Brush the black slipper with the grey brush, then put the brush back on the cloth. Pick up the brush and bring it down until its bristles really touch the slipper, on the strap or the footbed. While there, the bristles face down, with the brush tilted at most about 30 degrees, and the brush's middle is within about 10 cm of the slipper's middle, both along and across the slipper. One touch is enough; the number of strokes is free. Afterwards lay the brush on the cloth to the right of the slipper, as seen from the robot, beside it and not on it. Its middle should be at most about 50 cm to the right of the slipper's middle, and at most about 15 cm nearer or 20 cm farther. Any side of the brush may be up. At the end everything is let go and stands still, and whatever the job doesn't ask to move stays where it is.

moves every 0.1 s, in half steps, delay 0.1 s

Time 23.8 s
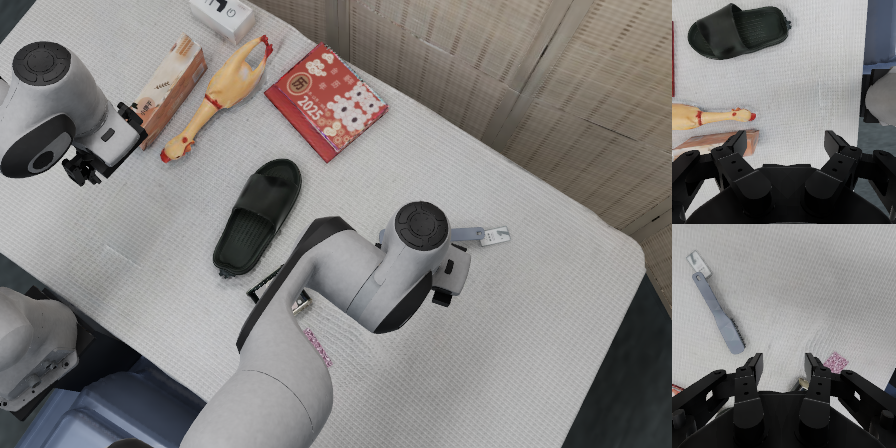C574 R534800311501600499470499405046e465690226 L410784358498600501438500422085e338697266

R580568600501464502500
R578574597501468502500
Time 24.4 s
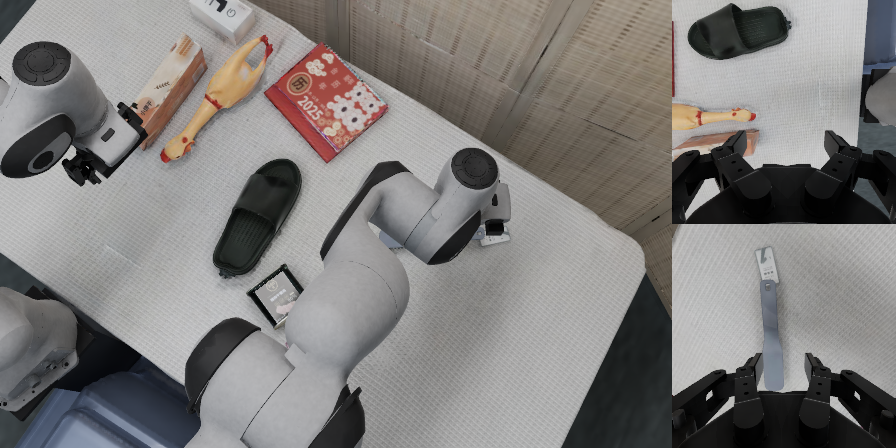C574 R555825339500600499501499400046e488707257 L410784358498600501438500422085e338697266

R521546527
R508518509
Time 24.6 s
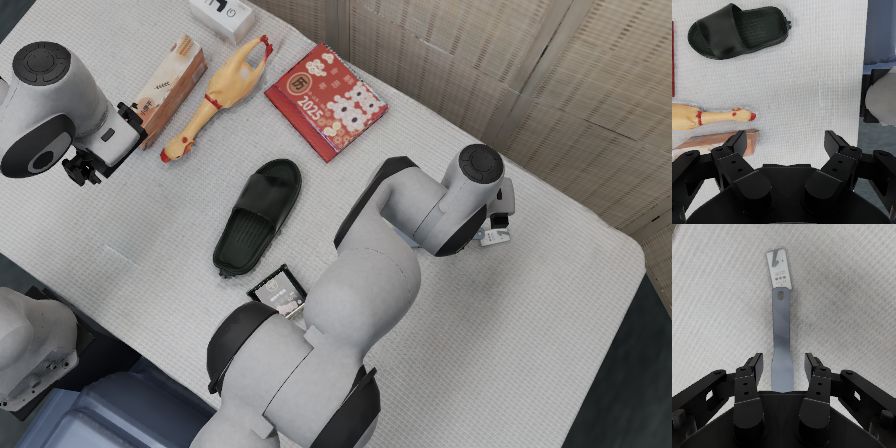C574 R559832343500600500503500400046e492713262 L410784358498600501438500422085e338697266

R501502504
R497498503
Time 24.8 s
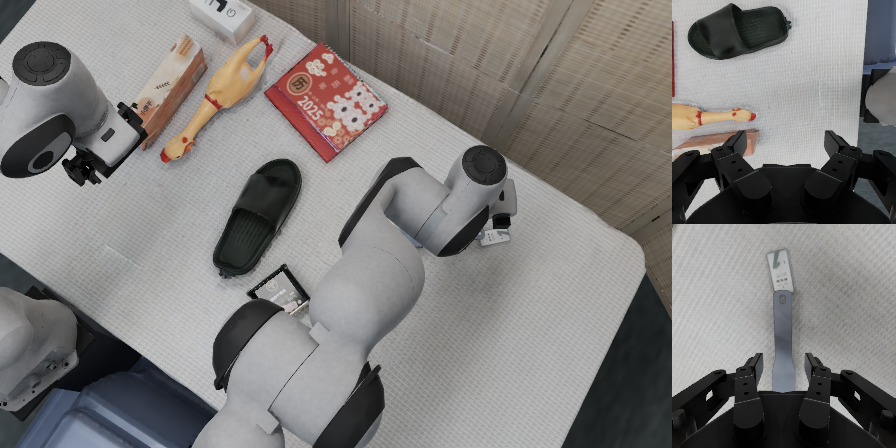C574 R559833343500600500503500400046e493714263 L410784358498600501438500422085e338697266

hold
hold
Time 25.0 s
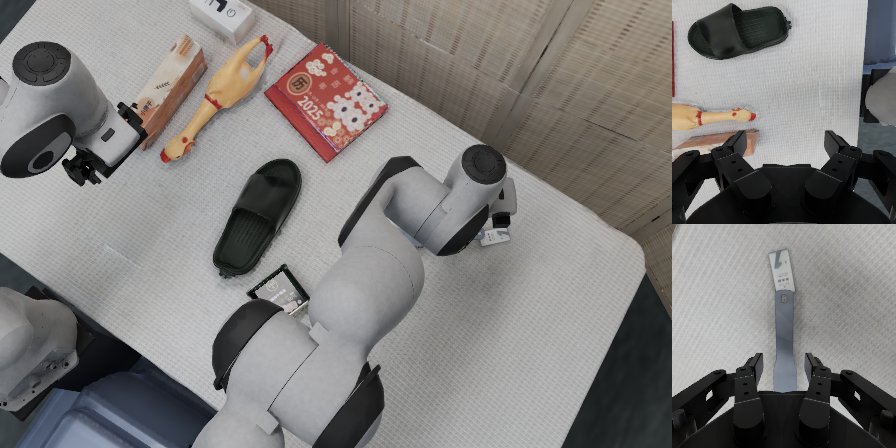C574 R559833343500600500503500400046e493714263 L410784358498600501438500422085e338697266

hold
R498522501
R498544499
R500560500
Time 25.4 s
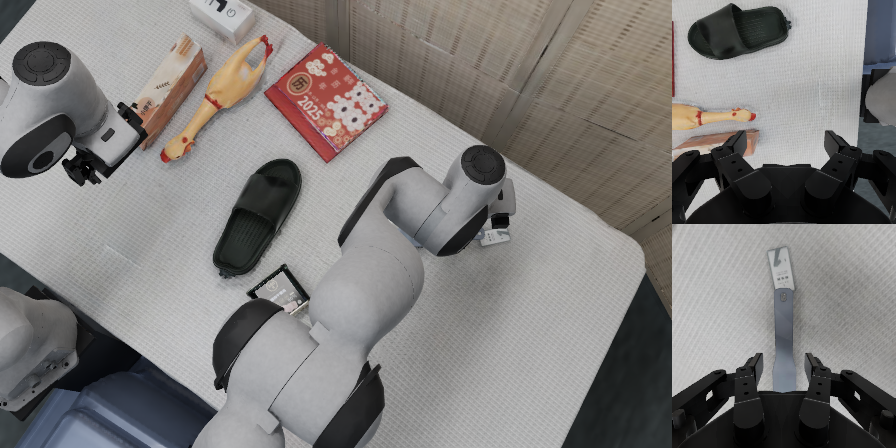C574 R559835343499600500503500400046e493715263 L410784358498600501438500422085e338697266

R501560502
R501542502
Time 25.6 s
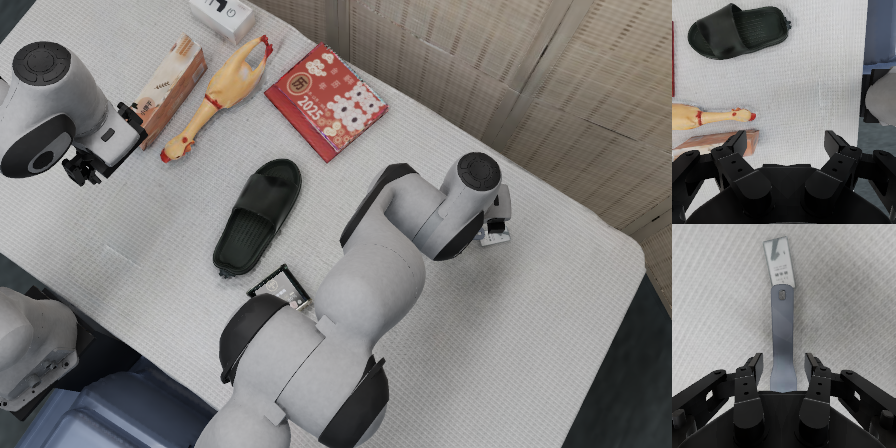C574 R559842343499600500503500400046e495717265 L410784358498600501438500422085e338697266

R501532502
R501522502
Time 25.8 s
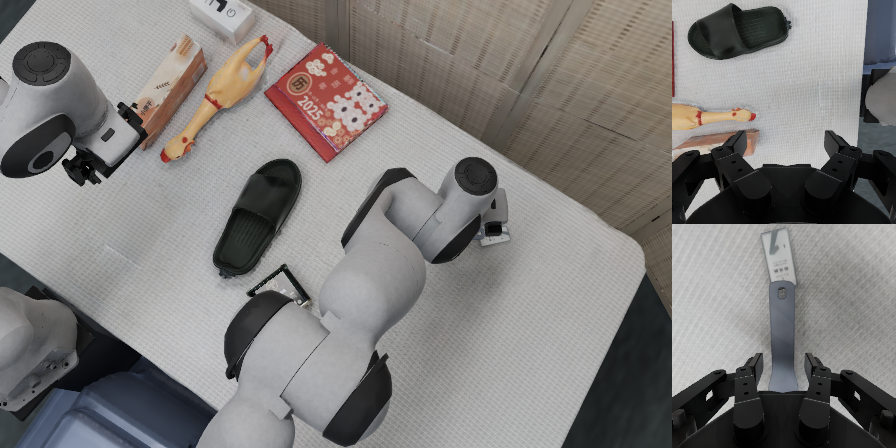C574 R559846343499600500503500400046e496719267 L410784358498600501438500422085e338697266

R501516502
R501508502501500498460
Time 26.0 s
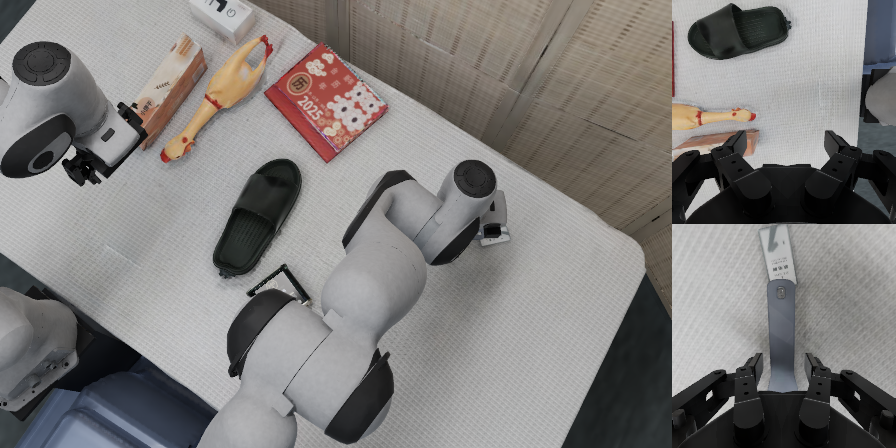C574 R559848343499600500503500400046e496720267 L410784358498600501438500422085e338697266

R503504503501500498460
R501502502501500498460
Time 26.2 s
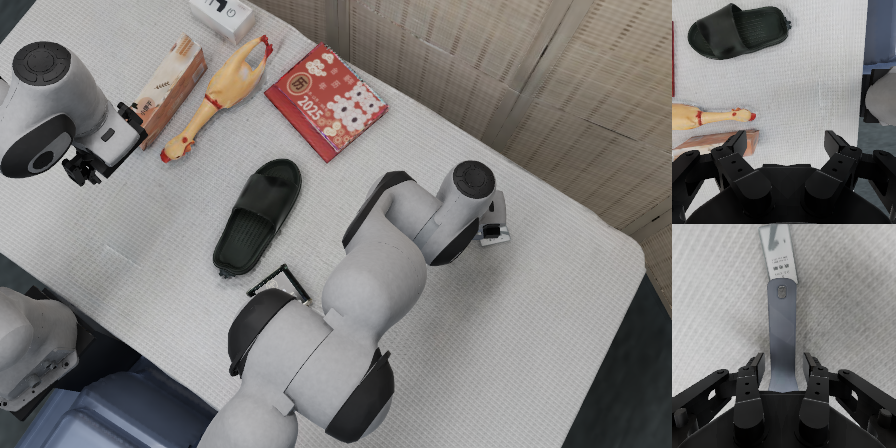C574 R559849343500600500503500400038e496720267 L410784358498600501438500422085e338697266

R502502501500500500467
R502502501500500500474
